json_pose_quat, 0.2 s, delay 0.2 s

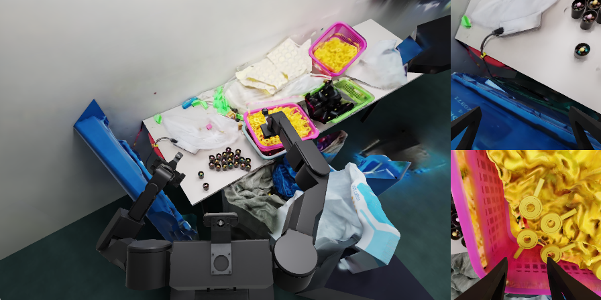R 641 -242 175, 13 5 -99, 34 -94 0, 43. L 448 231 191, 58 1 -81, -49 -80 -36, 99. Camera -117 -4 1301, 52 -1 -86, -2 -100 1
{"right": {"position": [0.641, -0.242, 0.175], "rotation": [0.013, -0.982, -0.174, -0.070], "gripper": 0.043}, "left": {"position": [0.448, 0.231, 0.191], "rotation": [0.101, -0.902, 0.303, -0.290], "gripper": 0.099}}

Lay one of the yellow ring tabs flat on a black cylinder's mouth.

{"right": {"position": [0.642, -0.243, 0.155], "rotation": [0.010, -0.982, -0.178, -0.069], "gripper": 0.042}, "left": {"position": [0.448, 0.229, 0.193]}}
